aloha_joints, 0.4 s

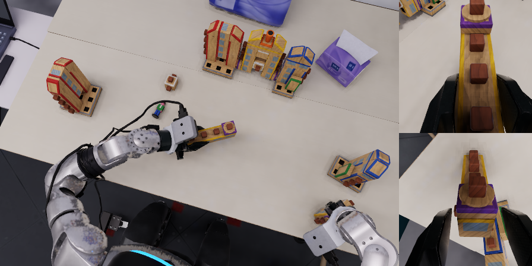R joints -54 -84 45 11 -24 -50 72, 290 -304 122, 22 -16 -96, 52 86 -2, 48. L joints -36 52 -27 -19 -55 47 -11, 333 62 118, 56 -65 -52, -76 -64 -2, 31. Camera 137 -22 857, 26 12 -96, 43 -90 0
[-0.633, 0.906, -0.466, -0.336, -0.963, 0.818, -0.186, 0.38, -0.942, -1.460, 0.794, 0.190, -0.422, -0.878, 1.257, 0.58]

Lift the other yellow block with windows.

[-0.359, 1.067, -0.350, -0.456, -0.876, 0.636, -0.435, 0.00, -0.986, -1.474, 0.862, 0.195, -0.414, -0.874, 1.228, 0.59]
